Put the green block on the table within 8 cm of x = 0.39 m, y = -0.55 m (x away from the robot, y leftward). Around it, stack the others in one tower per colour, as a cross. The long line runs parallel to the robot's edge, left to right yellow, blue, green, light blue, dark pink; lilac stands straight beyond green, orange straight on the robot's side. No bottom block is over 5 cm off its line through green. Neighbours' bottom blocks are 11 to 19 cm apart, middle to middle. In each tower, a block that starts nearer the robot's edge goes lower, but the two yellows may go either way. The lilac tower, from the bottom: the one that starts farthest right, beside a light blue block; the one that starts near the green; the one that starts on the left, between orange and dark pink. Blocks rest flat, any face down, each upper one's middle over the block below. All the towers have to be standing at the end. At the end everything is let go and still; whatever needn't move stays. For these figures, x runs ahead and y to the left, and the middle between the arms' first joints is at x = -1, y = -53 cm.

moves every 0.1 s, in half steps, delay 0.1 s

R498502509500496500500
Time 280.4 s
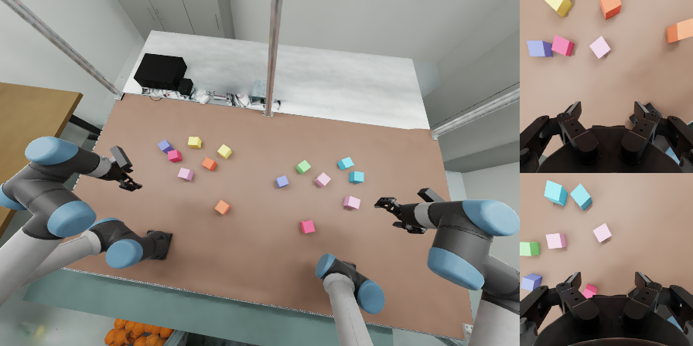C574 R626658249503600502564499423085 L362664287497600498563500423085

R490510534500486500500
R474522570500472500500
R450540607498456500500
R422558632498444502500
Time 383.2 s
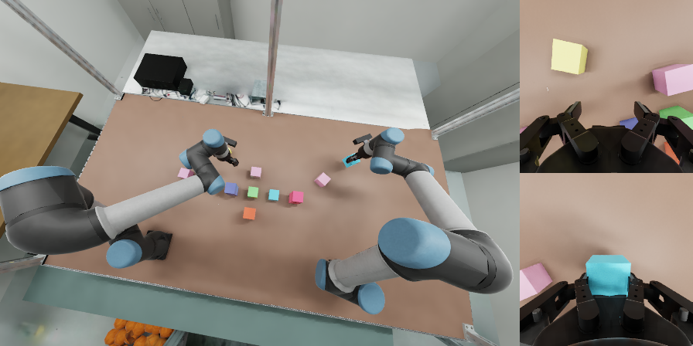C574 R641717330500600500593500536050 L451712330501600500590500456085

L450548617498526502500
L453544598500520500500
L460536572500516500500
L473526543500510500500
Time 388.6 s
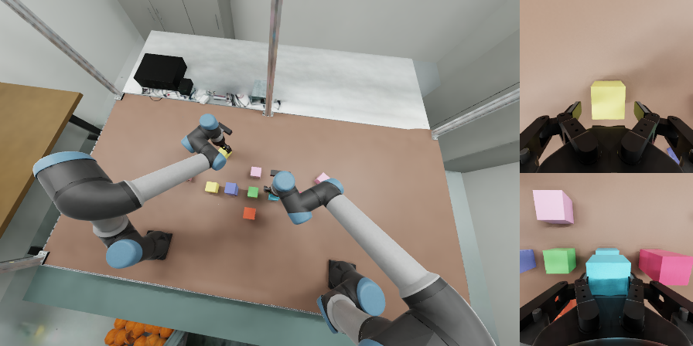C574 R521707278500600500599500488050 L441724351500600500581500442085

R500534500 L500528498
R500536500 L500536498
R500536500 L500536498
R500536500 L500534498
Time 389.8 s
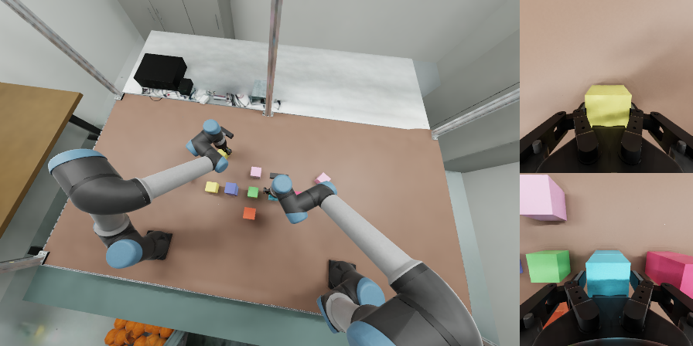C574 R521718278500600500599500488083 L441734352500600500581500442051

L500502498500500500460
L500502498500500500460
L500500498500500500460
hold
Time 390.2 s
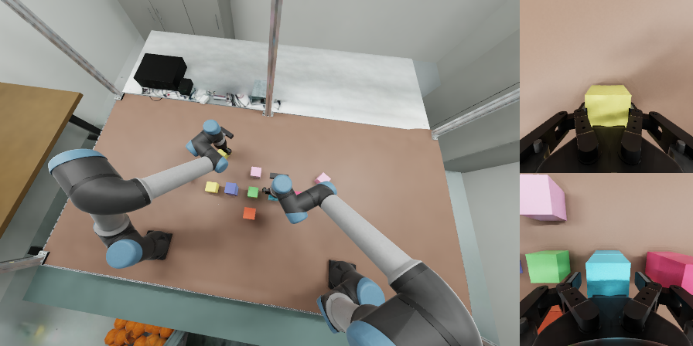C574 R521718278500600500599500488085 L441734351500600500581500442051

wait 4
R500488500 L500490500
R500476500 L500480500
R500466500 L500472500
R500464502 L502468502
R498462502 L503466504
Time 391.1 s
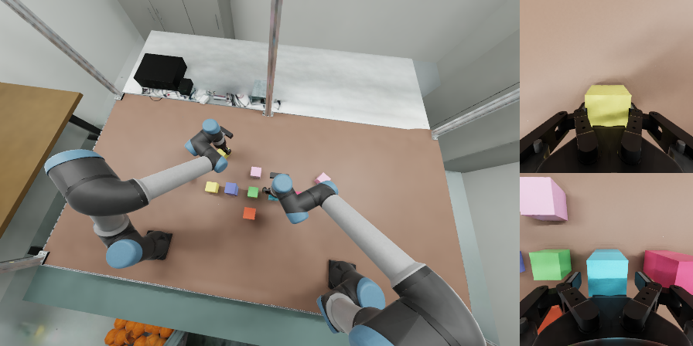C574 R521714278500600500599500488085 L441731351500600500581500442051

R498464502 L503468504
R498462502 L503468504
R500462502 L503468504
R498458502 L503466506
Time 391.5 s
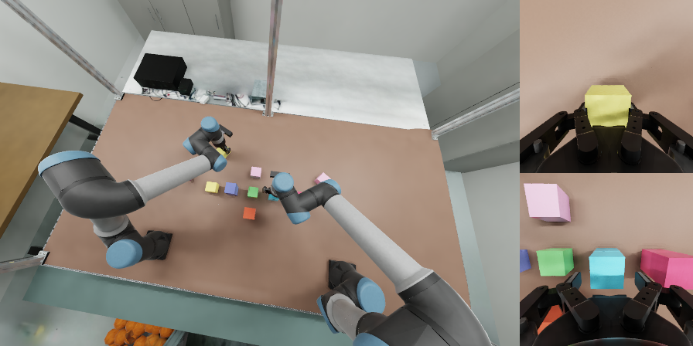C574 R521709278500600500599500488085 L441726351500600500581500442051

R498460502 L503466506
R498458502 L503464504
R498462502 L503466504
R498474502 L503476504
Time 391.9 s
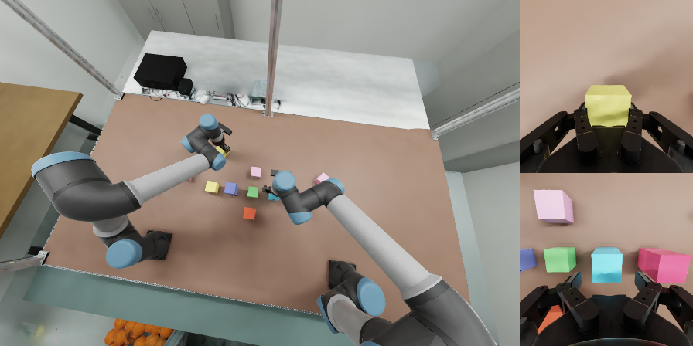C574 R521703278500600500599500488085 L441722351500600500581500442051

R498486502 L503486506
R500492502 L503492504
R500492502 L503492504
R498492502 L503494504
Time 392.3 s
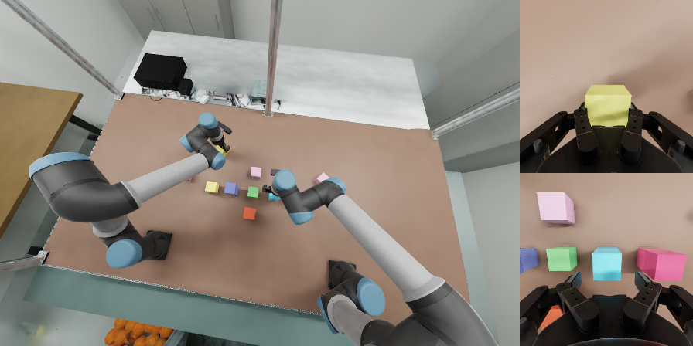C574 R521702278500600500599500488085 L441721351500600500581500442051

R498494502 L501494504
R500496500 L501496504
L500496502
hold
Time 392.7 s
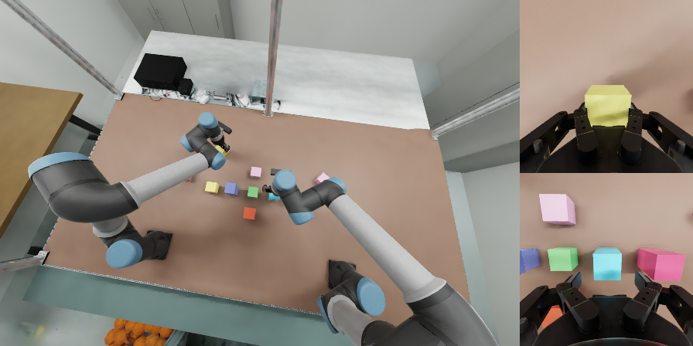C574 R521701278500600500599500488085 L441720351500600500581500442051

hold
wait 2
R516504511500504500500
R560514540500516500500
R622530575500532500500
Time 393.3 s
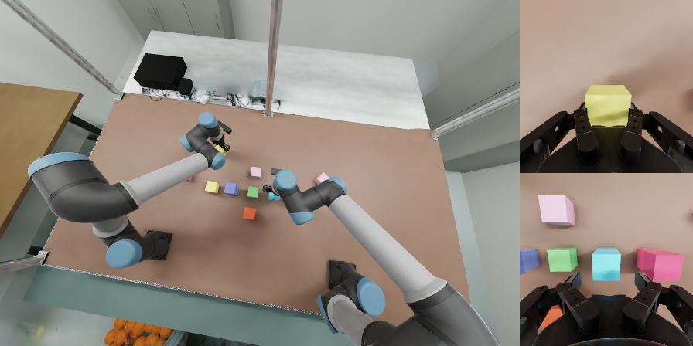C574 R525702281500600500599500485085 L441720351500600500581500442051

R682542597500546500500
R727552599500554500500
R751556584498560500500
R751556562498560500500
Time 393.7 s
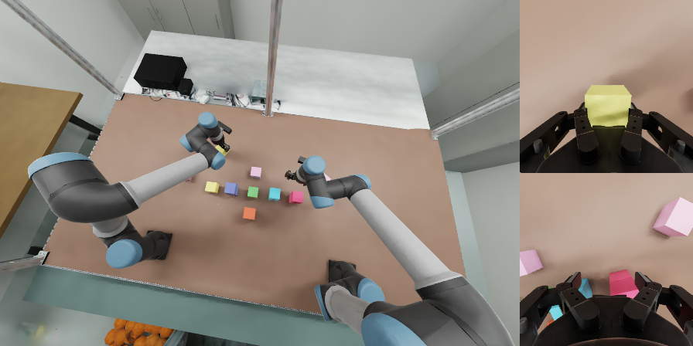C574 R563709298500600501589500454085 L441720351500600500581500442051

R730550535498554500500
R686542515500542500500
R620528502500528500500
R553516499500514500500
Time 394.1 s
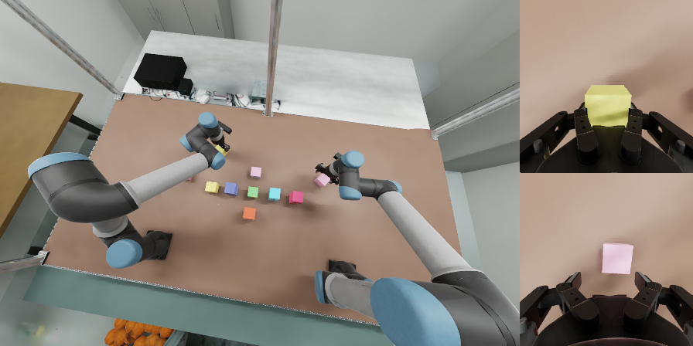C574 R598716303500600501572501431085 L441720351500600500581500442051

R512508498
R500506498
R500506498
R500506498
hold
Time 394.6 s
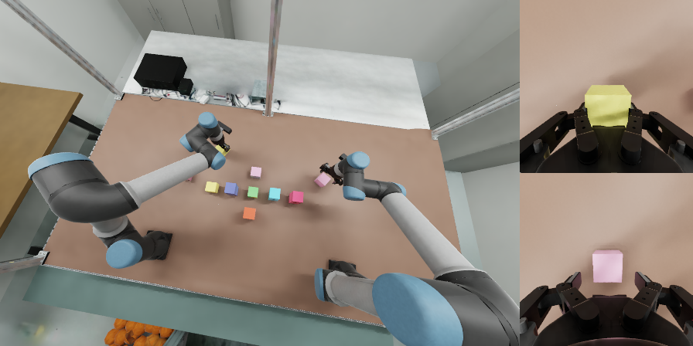C574 R600717303500600501571501429085 L441720351500600500581500442051

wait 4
L501496492500498500490
L499484464500490500490
L500466423500482500490
L499450382500474500490
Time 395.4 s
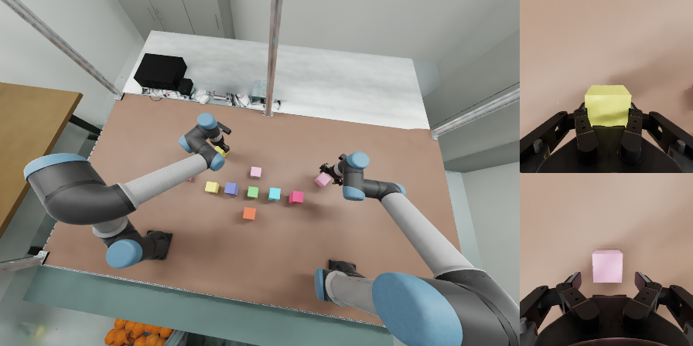C574 R600717303500600501571500429085 L440718345500600500585500447051

L492444355500470500490
L480448337500466500490
L469456331500464500490
L458466337502464500490
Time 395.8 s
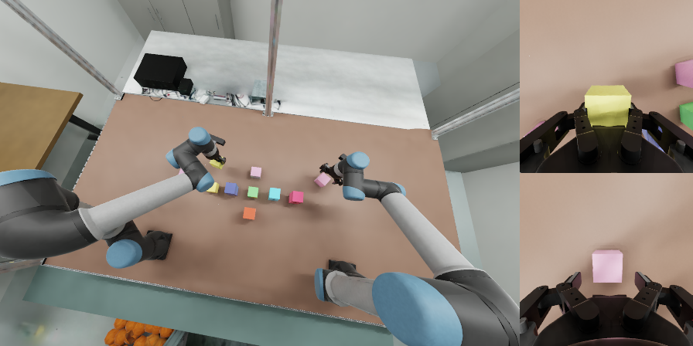C574 R600717303500600501571500429085 L436709318499600499594500466051

L451476352502468498490
L451488375502472498490
L460496404500478498490
L477500439500486500490
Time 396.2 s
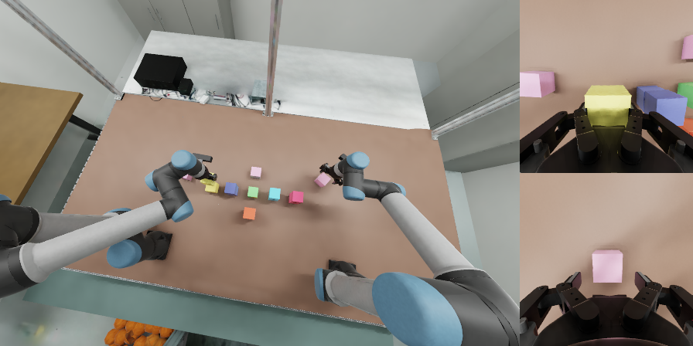C574 R600717303500600501571500429085 L426706294500600500599500485051

L493498471
L502498489
L505498495
L506500497
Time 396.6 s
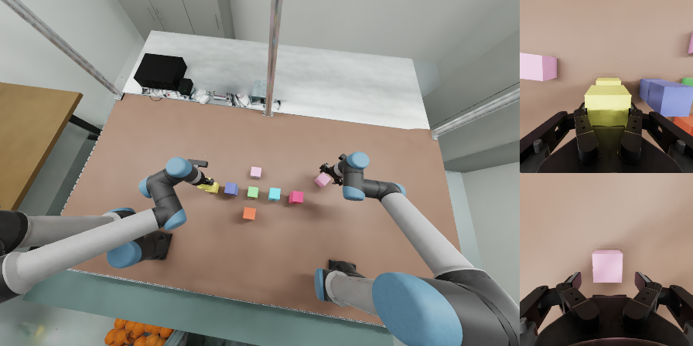C574 R600717303500600501571500429085 L425706291500600500599500487051

L506500497
L504500497
hold
hold
hold
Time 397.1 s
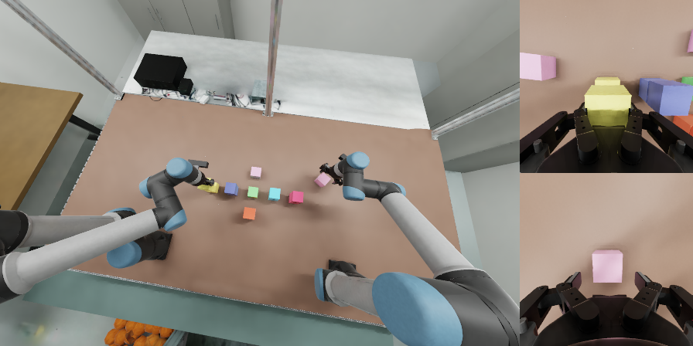C574 R600717303500600501571500429085 L425706290500600500599500487051

hold
R500512500 L500504500
R500524500 L500510500
R500532500 L500514500
R500532500 L500516500
R500526500 L500514500
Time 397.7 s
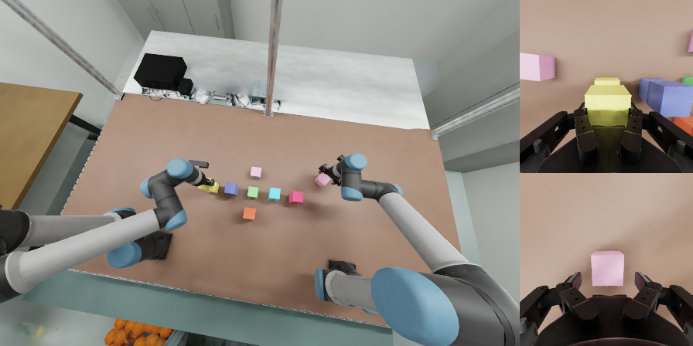C574 R600722303500600501571500429085 L425707290500600500599500487051

R500528500 L500522500
R500528500 L498530500
R500532500 L498536498
R500532500 L498536498
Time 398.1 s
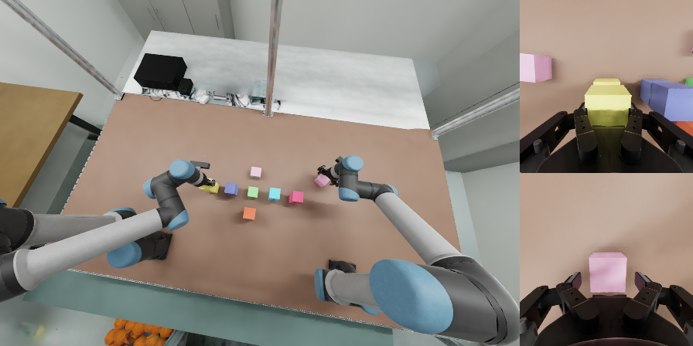C574 R600727303500600501571500429085 L425712290501600500599499487051

R500534500 L498536500
R500532500 L498536500
R500524500 L498526500
R500516500 L498518500
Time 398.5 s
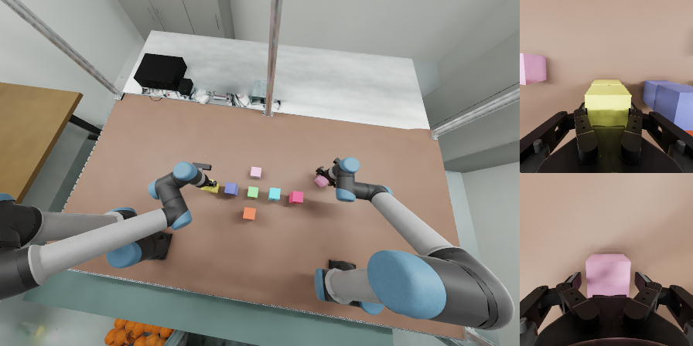C574 R600733303500600501571500429085 L425717290501600500599499487051

R500506500500500500460 L498510500500500500534
R500502500500500500460 L496508499500500500534
R500500500500500500460 L496504499500500500534
R500500500500500500460 L498502500500500502526
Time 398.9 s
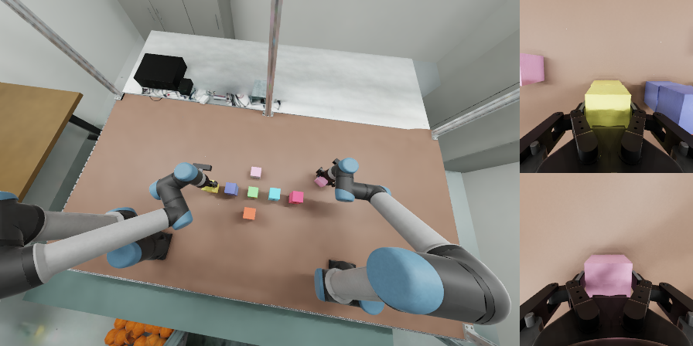C574 R600734303500600501571500429053 L425718290501600500599499487071

R500500500500500500460 L498500500500500502514
R500500500500500500460
R500500500500500500460
R500500500500500500460
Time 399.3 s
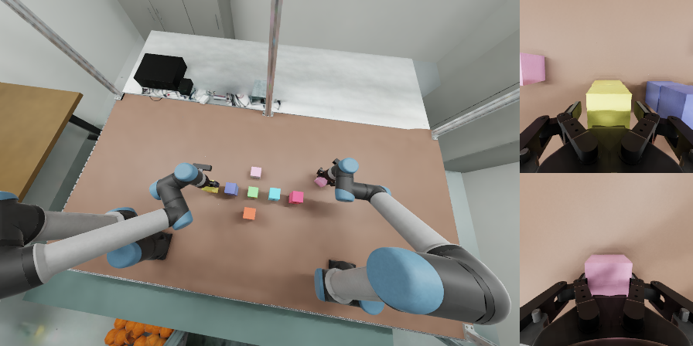C574 R600734303500600501571500429052 L425718290500600500599500487085

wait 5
R500488500 L500488500
R500476500 L500476500
R500466500 L500466502
R500466502 L502468502
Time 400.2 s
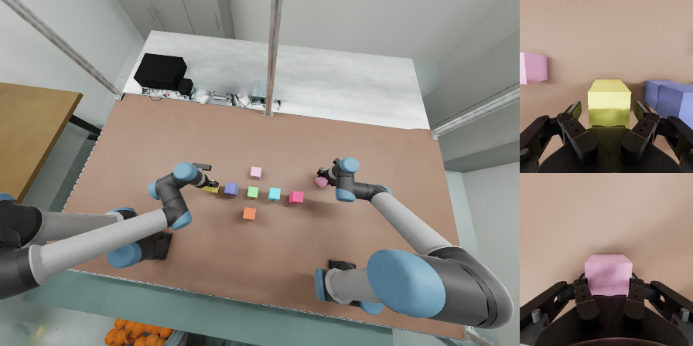C574 R600731302500600500571500429052 L425715290500600500599500487085

R501464504 L502468502
R501462504 L502468502
R501460504 L502466502
R501460504 L502464502
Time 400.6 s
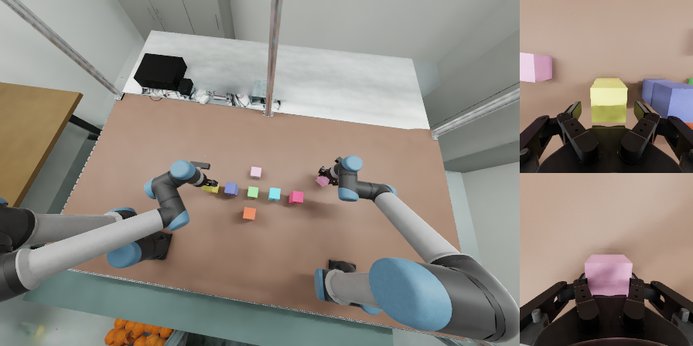C574 R600726302500600500571500429052 L425710290499600500599501487085

R501464504 L500468500
R501476504 L500480500
R500486502 L502490502
R500492502 L502496502
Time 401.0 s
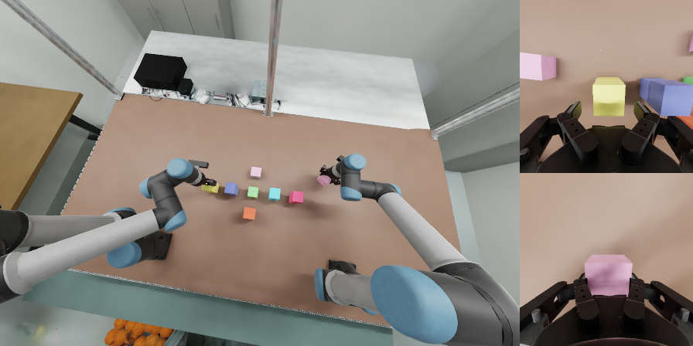C574 R600722302500600500571500429052 L425706290500600500599500487085

R500494502 L502496502
R500494502
R500494502
R500496502
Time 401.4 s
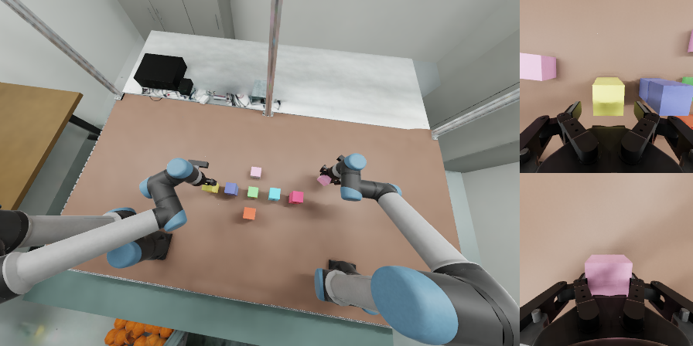C574 R600721302500600500571500429052 L425706290500600500599500487085

hold
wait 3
L489502508
L461504530500502500500
L417508558500506500500
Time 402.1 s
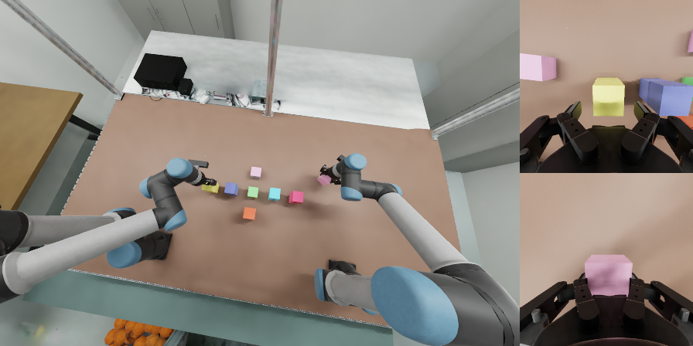C574 R600721303500600500571500429052 L423706292500600500599500486085

L376510580500510500500
L349514585500510500500
L339514576498510500500
L344514559498510500500
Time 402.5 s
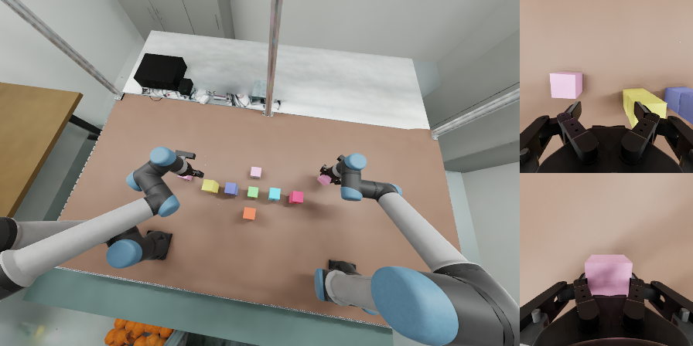C574 R600721303500600500571500429052 L399708306500600500598500480085

L367512541500508500500
L409512523
L455508510
L484504501
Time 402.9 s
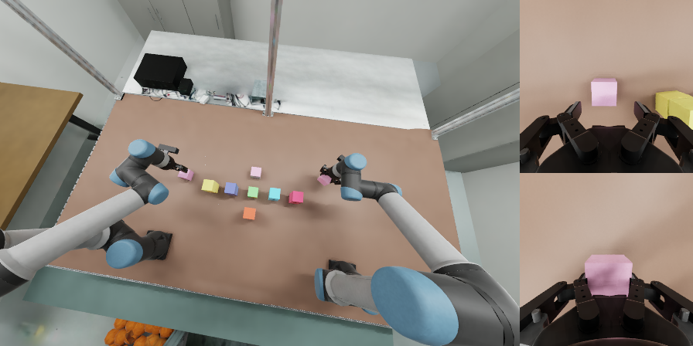C574 R600721303500600500571500429052 L382709312500600501597500476085

L494504499
L494504499
L494504499
L494504499
L494502499
L496502501
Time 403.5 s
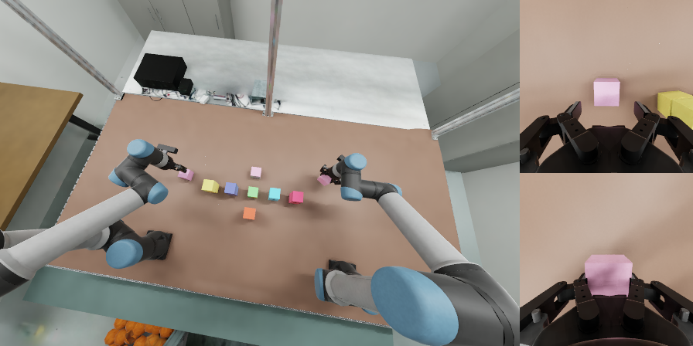C574 R600721303500600500571500429052 L382709312500600500597500476085

hold
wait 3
R487496508500496500490
R451490531500488500490
R397480559498476500490
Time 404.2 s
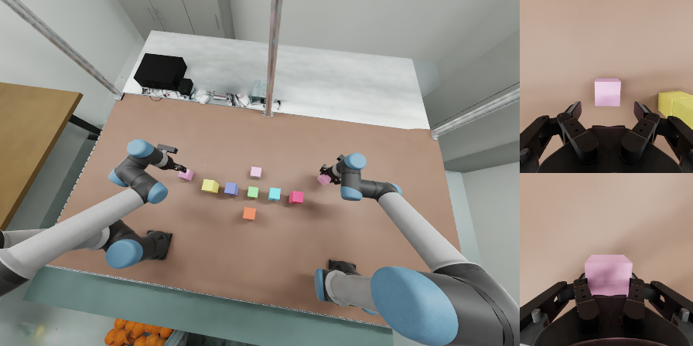C574 R597720305500600501572501431052 L381709312500600500597500476085

R338474580498466500490
R285468582498458500490
R240466570498452500490
R213466544498450498490
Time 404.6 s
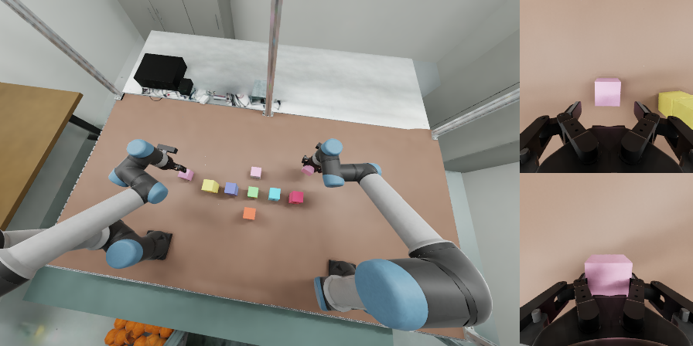C574 R562713320500600501587501451052 L381709312500600500597500476085

R201470512498450498490
R214474481498454500490
R248480459498460500490
R304488452498468500490
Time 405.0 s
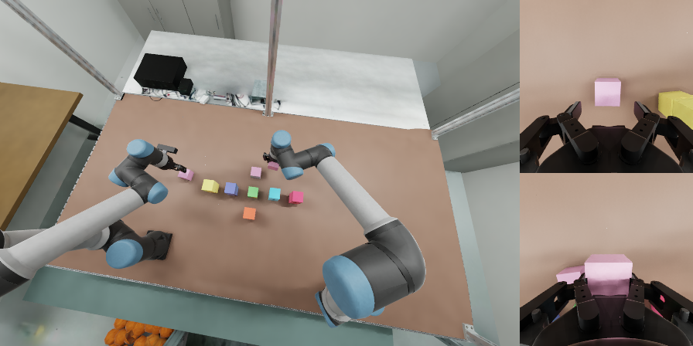C574 R509706319499600501598501479052 L381709312500600500597500476085

R375498462498480498490
R445506479498492498490
R486510492
R501512496
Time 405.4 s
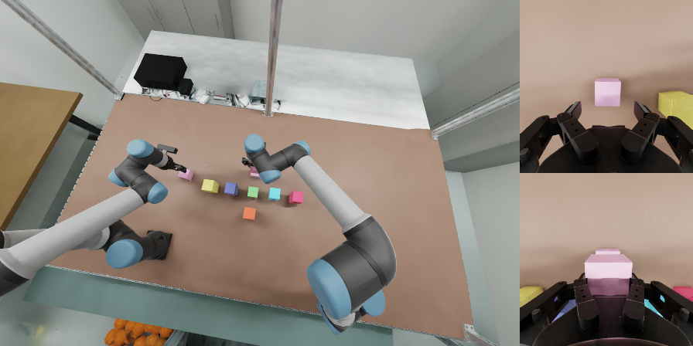C574 R494704315500600501599501487052 L381709312500600500597500476085

R499510496
R501510496
R500508498
R500508498
R500506498
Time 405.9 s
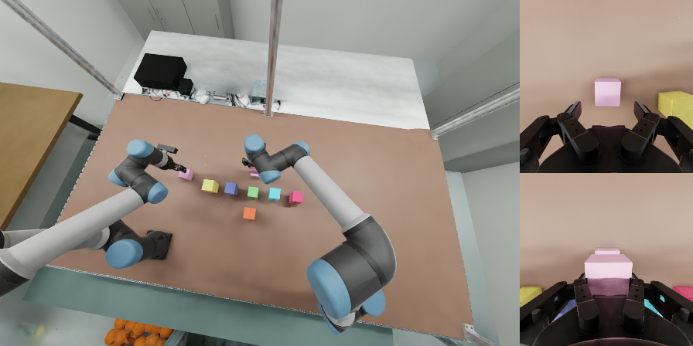C574 R494705315500600500599500487052 L381709312500600500597500476085

hold
hold
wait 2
R500502500 L500512500
R500506500 L500524500
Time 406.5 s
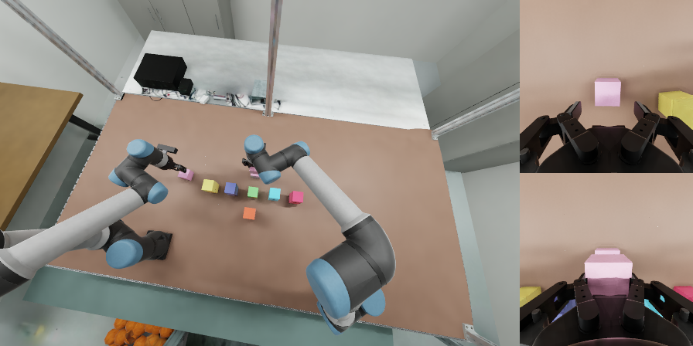C574 R494706315500600500599500487052 L381710312500600500597500476085

R500508500 L500532498
R500508500 L500534498
R500506500 L500528498
R500506500 L500530500
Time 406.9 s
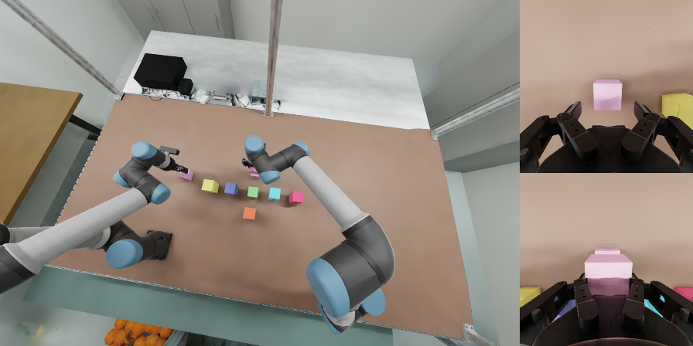C574 R494707315500600500599500487052 L381715312500600500597500476085

R500508500 L500530498
R500508500 L500534498
R500508500 L500534498
R500508500 L500530498
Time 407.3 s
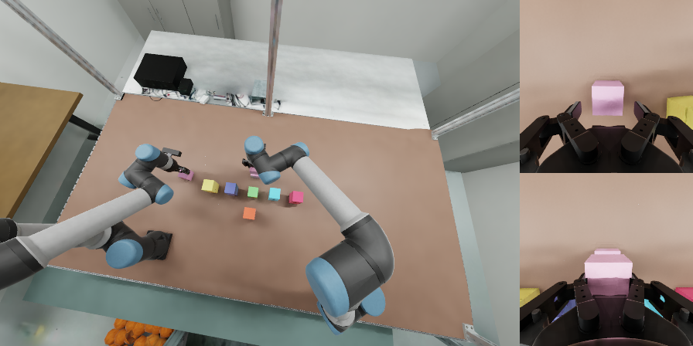C574 R494708315500600500599500487052 L381721312500600501597500476085

R500518500 L500530498
R500528500 L500530498
R500534500 L500534498
R500534500 L500534498
